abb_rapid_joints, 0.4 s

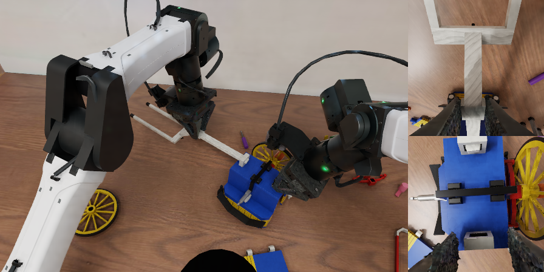R joints 9 87 57 -41 -20 -44, 310 -144 121, 25 37 -89, 83 -56 0, 45. L joints -21 141 140 -89 11 -82, 425 46 125, -7 -17 -98, 86 -51 2, 19. Camera -25 2 567, 70 4 -71, 9 -100 3
T_ROB_R: MoveAbsJ [9.5,86.6,57.2,-41.4,-19.7,-43.7], vmax, fine, tool0;
T_ROB_R: g_MoveTo 44.6;
T_ROB_L: MoveAbsJ [-20.6,141.4,140.1,-88.9,11.1,-81.7], vmax, fine, tool0;
T_ROB_L: g_MoveTo 19.4;

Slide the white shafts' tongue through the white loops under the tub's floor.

T_ROB_R: MoveAbsJ [10.4,86.5,56.4,-40.5,-19.1,-43.1], vmax, fine, tool0;
T_ROB_R: g_MoveTo 17.5;
T_ROB_L: g_MoveTo 4.3;
